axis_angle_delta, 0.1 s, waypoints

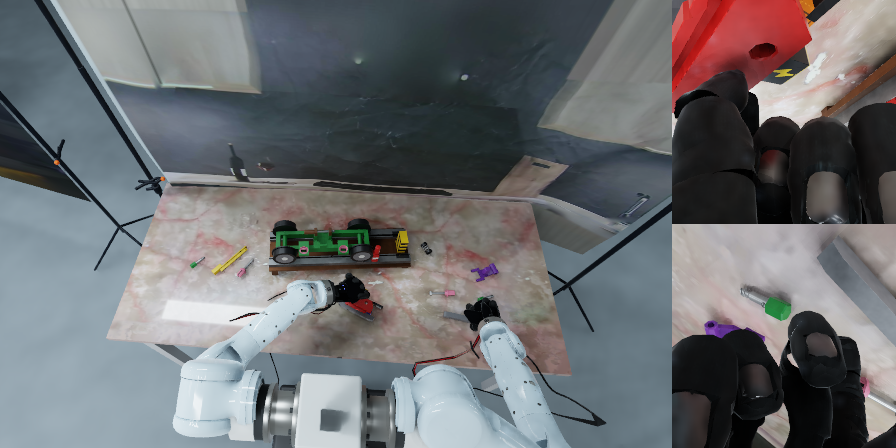R 329 -466 60, 0 0 -100, -98 18 0, 30, tips -32 -123 201, -8 -161 190, -7 -127 125, 12 -123 117, 18 -112 91. L 382 -90 52, -21 -49 -84, 68 -69 23, 0, tips 8 140 202, 14 135 183, 4 121 123, 13 120 110, 29 119 94. Camera -91 -23 1274, 54 3 -84, 5 -100 0

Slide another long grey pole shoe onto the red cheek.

right position: 0.0 -0.1 -0.1; rotation: -0.57 0.82 0.05 0.2; gripper: 3.3; thumb: 0.1 -0.1 0.0; index: 0.1 0.1 -0.1; middle: 0.0 0.0 0.0
left position: -0.4 0.4 -1.0; rotation: 0.78 0.62 -0.11 1.2; thumb: 0.0 0.0 0.0; index: 0.0 0.0 0.0; little: 0.0 0.0 0.0
